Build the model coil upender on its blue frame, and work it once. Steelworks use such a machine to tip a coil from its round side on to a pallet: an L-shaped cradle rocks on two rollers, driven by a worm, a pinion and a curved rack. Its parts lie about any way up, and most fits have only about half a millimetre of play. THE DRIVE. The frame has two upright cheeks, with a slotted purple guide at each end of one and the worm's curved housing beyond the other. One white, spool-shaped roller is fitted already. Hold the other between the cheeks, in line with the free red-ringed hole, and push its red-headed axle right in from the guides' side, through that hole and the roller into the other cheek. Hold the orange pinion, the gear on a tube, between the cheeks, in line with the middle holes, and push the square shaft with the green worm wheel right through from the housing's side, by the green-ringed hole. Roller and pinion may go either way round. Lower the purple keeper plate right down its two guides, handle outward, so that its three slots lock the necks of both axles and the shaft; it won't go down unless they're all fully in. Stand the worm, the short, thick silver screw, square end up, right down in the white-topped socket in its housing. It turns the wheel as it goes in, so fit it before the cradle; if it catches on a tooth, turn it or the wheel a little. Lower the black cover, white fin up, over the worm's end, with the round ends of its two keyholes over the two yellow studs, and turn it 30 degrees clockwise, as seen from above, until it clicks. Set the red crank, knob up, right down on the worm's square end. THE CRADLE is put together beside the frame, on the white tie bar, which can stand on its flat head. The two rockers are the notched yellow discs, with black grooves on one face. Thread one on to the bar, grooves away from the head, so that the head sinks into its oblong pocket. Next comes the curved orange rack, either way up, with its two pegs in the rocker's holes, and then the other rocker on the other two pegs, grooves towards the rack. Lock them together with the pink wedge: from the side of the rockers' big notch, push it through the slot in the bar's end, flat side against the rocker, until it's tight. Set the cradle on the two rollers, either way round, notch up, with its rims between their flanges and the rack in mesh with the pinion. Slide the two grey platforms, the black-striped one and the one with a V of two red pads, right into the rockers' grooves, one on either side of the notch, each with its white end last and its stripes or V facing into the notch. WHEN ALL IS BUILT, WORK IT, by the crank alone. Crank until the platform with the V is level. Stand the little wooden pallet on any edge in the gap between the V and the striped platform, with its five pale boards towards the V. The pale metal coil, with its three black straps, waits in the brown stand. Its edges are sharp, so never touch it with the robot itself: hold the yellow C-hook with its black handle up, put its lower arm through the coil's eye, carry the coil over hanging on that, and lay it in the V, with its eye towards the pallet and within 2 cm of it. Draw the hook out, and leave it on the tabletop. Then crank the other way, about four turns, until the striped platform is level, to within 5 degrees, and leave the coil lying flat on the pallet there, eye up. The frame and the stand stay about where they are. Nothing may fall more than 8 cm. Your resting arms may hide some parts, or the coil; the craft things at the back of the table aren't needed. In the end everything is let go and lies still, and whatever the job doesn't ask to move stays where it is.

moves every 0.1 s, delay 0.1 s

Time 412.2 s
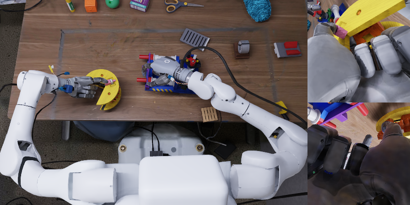C573 R495782365451587490534508406029e620744292 L453785362599500486500600498028e398730274

R485520455512506502500 L506500504511503512490e495493491
R486521456511507502500 L510499502513504513490e493491489
R485520456511507503500 L508501501513503514490
R484520456511507503500 L508502501512503513490
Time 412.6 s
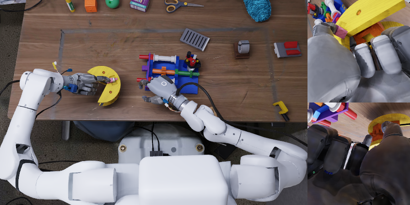C573 R491788351449584516523531408029e620751278 L455785364597519485483598513028e397729271

R485522457511507502500 L510500501513504512490
R490518471504504501500 L510500502513504513490e495491491
R496512484 L510500502513505512490e494489493
R501502499 L508502501513505513490
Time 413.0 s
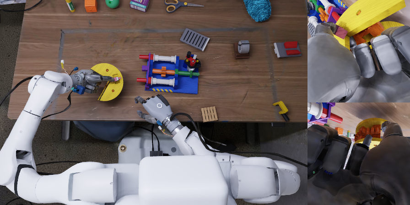C573 R487793339448580529515543411029e615757266 L459785366591540486466589532028e396728268

L509503500513505513490
L510501501514505512490
L509501502514505512490
L509502502513506512490e497494496
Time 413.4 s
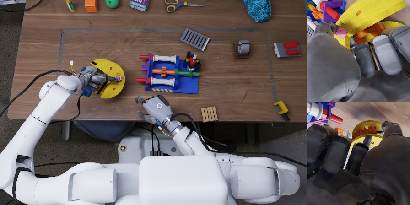C573 R487794339448580529515542411029e615758266 L461785367580559489453573550028e395727265

L511502502513507512490e497493498
L510503501513507512490
L511503500513507511490
L510504500513507511490
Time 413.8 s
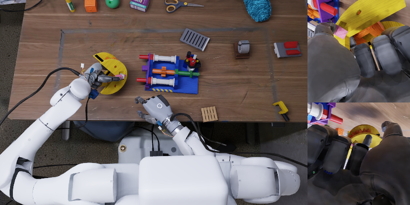C573 R487794339448580530515542411029e615758265 L464785369568574496447553567028e395725264

L510504500513507511490
L510504500513508511490e501504497
L511503500513508510490e502505496
L512504499513508509490
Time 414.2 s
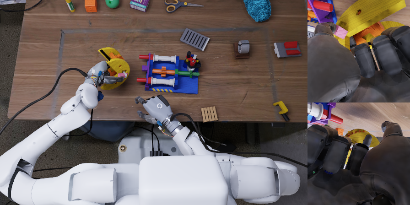C573 R487794339448580530515542411029e615758265 L467785371554584505447529580028e394725264

L511504499513509510490
L510505500512509511490
L510503501512509510490e502505500
L511502502513509509490e502507497
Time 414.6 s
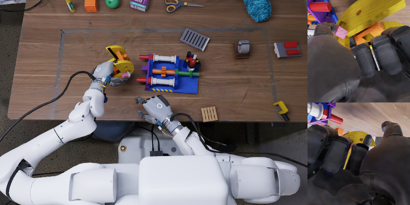C573 R487794339448580530515542411029e615758265 L471785373541590516455505589028e394724264

L511504500512509509490
L509506500512510510490
L508503503513511510490
L508503503512511510490e502506497
